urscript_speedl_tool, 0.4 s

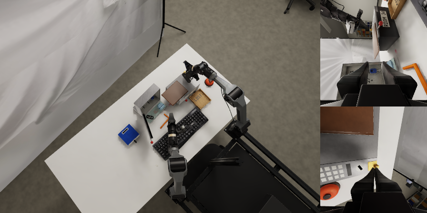R 184 1292 639, -29 90 32, -61 -44 66, 0. L 66 1308 315, -4 15 99, 3 99 -15, 33. Camera 1434, -1 96 28, 100 1 0

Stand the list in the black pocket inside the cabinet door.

speedl(in_tool([0.000, 0.000, 0.000, 0.00, 0.00, 0.00]), a=5) # right
rq_move(255) # right
speedl(in_tool([0.018, 0.040, 0.053, 0.02, 0.04, 0.04]), a=5) # left
rq_move(174) # left
